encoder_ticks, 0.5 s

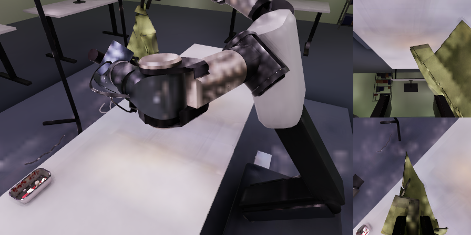R joints -132 -40 57 -51 -72 104 -2, 527 -93 545, 44 -9 -89, -67 -69 -26, 12. L joints -56 95 -40 -108 140 57 -15, 336 172 332, 1 -77 -64, 100 1 0, 45. Camera -84 792 755, 36 -70 -61, -89 -46 0
546,1590,2698,1462,1227,3235,2029,12,1410,3127,1591,822,3645,2699,1881,45

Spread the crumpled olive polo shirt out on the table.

519,1631,2730,1499,1278,3293,2207,9,1410,3127,1591,822,3645,2699,1881,45
